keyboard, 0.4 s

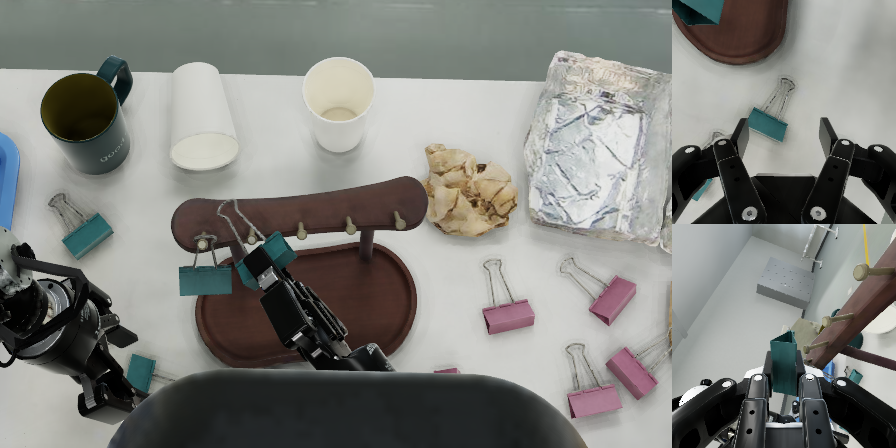R -64 926 307, -59 -3 81, 25 94 22, 21. L -199 1070 245, 38 92 -8, 29 -20 -94, 67. Camera 1149, 0 94 35, 100 0 0

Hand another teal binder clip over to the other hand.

R> x21 L> a11 f21 w2 i5 e13 j8
